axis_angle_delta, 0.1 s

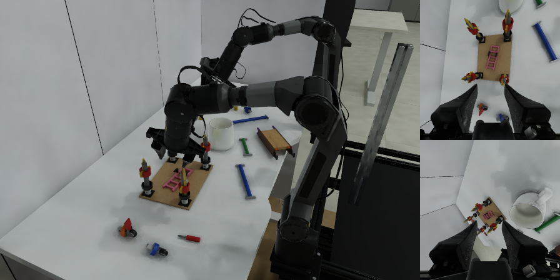R 364 -28 189, 29 55 -78, -56 -57 -61, 49. L 318 281 162, 30 -27 -92, -95 -15 -27, 55. Camera -31 842 643, 34 -77 -55, -91 -41 0

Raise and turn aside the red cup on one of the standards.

right position: 0.0 0.0 0.0; gripper: 5.0
left position: -1.8 2.5 -2.7; rotation: 0.73 0.58 -0.36 11.3; gripper: 5.6
